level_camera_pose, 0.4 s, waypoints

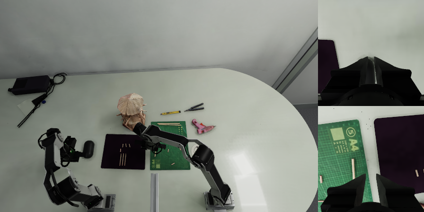R -76 967 364, -13 99 7, -98 -14 13, 20. L -454 919 287, 0 100 -1, -100 0 0, 12. Camera 1015, -2 83 56, 100 2 0
R481742341487599507402486513020 L387730322500600499400500500012

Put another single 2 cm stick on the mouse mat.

R504744343497600501403497522020
